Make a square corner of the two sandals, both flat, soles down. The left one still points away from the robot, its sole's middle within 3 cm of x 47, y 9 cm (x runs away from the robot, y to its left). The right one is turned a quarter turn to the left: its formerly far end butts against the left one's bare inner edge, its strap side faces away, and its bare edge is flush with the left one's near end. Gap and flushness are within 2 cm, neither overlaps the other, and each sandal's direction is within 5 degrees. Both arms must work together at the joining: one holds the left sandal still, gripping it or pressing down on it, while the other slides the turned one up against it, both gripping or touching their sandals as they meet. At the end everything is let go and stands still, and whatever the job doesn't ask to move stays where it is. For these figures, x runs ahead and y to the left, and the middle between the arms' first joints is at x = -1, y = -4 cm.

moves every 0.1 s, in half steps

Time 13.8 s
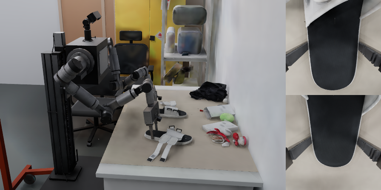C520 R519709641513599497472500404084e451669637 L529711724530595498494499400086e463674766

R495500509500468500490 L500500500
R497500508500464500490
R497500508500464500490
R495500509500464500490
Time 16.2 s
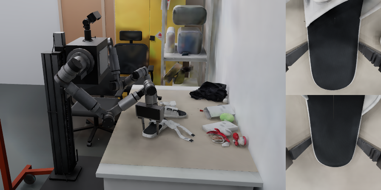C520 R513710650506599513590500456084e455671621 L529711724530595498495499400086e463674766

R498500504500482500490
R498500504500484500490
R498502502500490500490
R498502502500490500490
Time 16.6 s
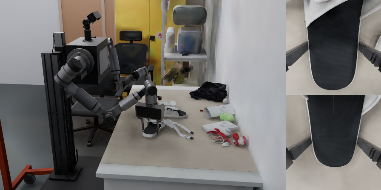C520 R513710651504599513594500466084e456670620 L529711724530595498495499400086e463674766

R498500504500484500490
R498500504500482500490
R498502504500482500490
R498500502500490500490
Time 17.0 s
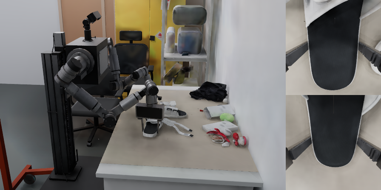C520 R513710652503599513597500477084e457670619 L529711724530595498495499400086e463674766

R498500502500490500490
R498500504500484500490
R498500502500488500490
hold
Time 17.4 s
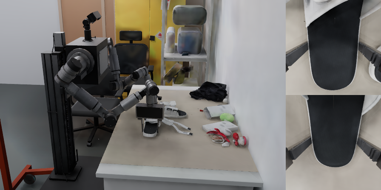C520 R513710652502599514599500485084e457669619 L529711724530595498495499400086e463674766

hold
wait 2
R501500508
R502500516
R502502516
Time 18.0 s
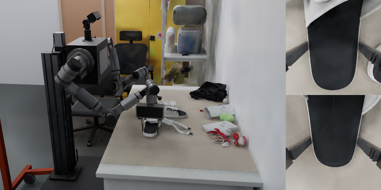C520 R513710653502599513599500485084e458669620 L529711724530595498495499400086e463674766

R501500512
R501500512
R501500512
R501500510
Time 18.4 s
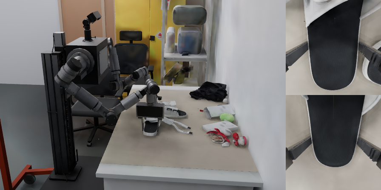C520 R513710655502599513599500485084e458669621 L529711724530595498495499400086e463674766

R501500510
R501500510
R501500508
R501500506
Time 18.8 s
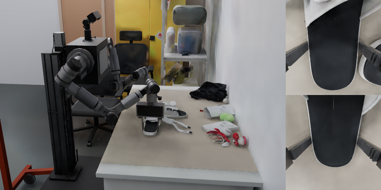C520 R513710657502599513599500485084e458668622 L529711724530595498495499400086e463674766

R501500506
R501500506
R501500506
R501500506
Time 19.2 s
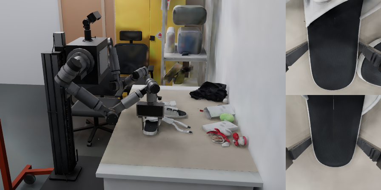C520 R513710658502599513599500485084e458668623 L529711724530595498495499400086e463674766

R501500506
R501500506
R500500504
R500500504
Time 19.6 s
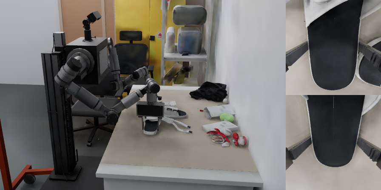C520 R513710659502599513599500485084e458668624 L529711724530595498495499400086e463674766

R503500506
R501500506
R500500504
R500500504
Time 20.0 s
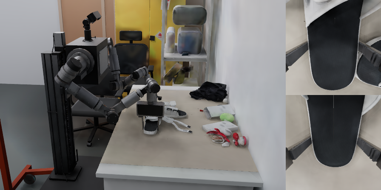C520 R513710660502599513599500485084e459668624 L529711724530595498495499400086e463674766

R500500504
hold
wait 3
R500500502500500500514 L500500500500500500514
R500500502500500500509 L500500500500500500506
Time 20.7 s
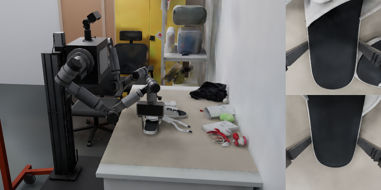C520 R513710661502599513599500485090e459668625 L529711724530595498495500400089e463674766

R500500500500500500505
hold
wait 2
R500488500 L500488500
R500476500 L500476498
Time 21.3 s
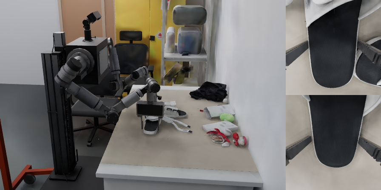C520 R513709661501599513599500486092e459667625 L528709724530595498495499400091e463673765

R500472500 L500472498
R500476500 L500476500
R500478498 L500476502
R500474496 L500474504
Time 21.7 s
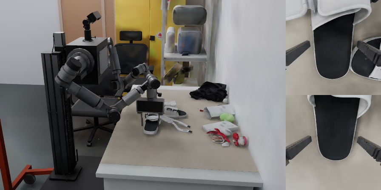C520 R513703661501599513599500486092e461665625 L529704724530595498495499400091e465671764

R500472496 L501474506
R500472496 L499474506
R500474496 L498472504
R500480496 L500478502
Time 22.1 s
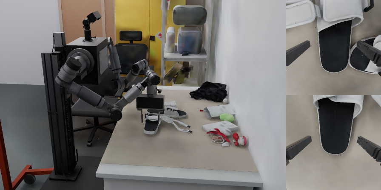C520 R513698660501599513599500486092e463663625 L528699725530595498495499400091e467670762

R499482492 L499482508
R499478488 L497478514
R499476486 L497476514
R500476484 L497476514
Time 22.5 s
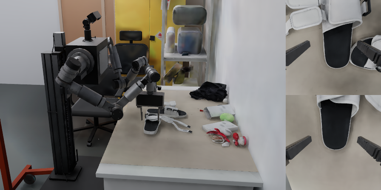C520 R512693658501599513599500486092e466661624 L528693728530595498495499400091e469668762

R500478484 L497478514
R499478486 L499478514
R499478486 L499478514
R499478486 L497478514
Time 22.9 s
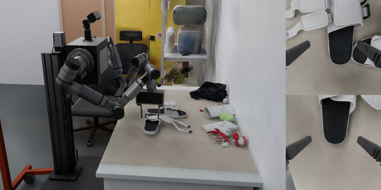C520 R512689655501599513599500486092e467660623 L527689730530595498495499400091e470667762

R499476486 L497476514
R499484488 L499482510
R500494496 L500494504
hold
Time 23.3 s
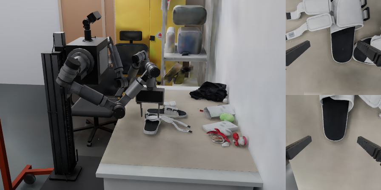C520 R512685653502599513599500486092e469658622 L527686733530595498495499400091e472666762

hold
hold
hold
hold
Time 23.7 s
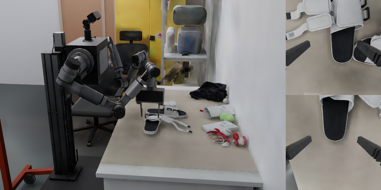C520 R512685653502599513599500486092e469658622 L527686733530595498495499400091e472666762

hold
hold
hold
hold
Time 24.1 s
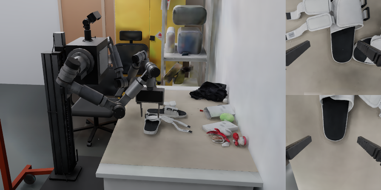C520 R512685653502599513599500486092e469658622 L527686733530595498495499400091e472666762

hold
hold
hold
hold
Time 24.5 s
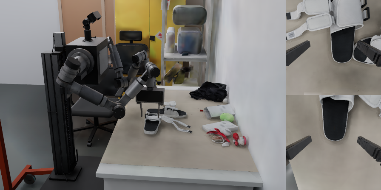C520 R512685653502599513599500486092e469658622 L527686733530595498495499400091e472666762

done
